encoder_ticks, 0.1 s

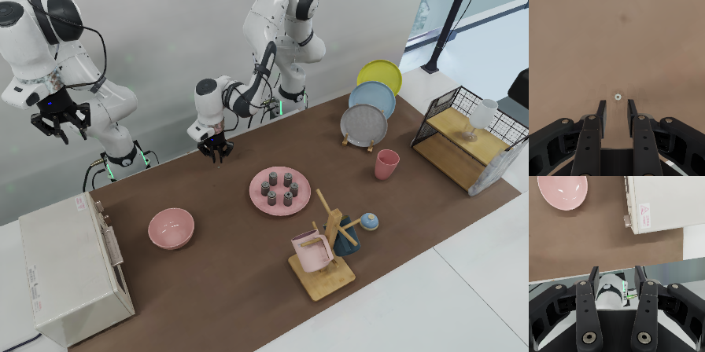R joints 11 -38 -17 -115 -11 78 7, 318 -500 410, 0 0 -100, -16 -99 0, 44. L joints -39 13 -30 -120 10 132 -39, 267 -98 48, 0 0 -100, -52 -85 0, 25. Camera 1169 -395 1100, -55 31 -78, 49 87 0
2174,1614,1859,741,1924,2930,2123,44,1609,2199,1711,684,2158,3548,1607,25

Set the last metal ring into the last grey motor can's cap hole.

2174,1614,1859,741,1924,2930,2123,44,1610,2200,1710,683,2158,3550,1608,25
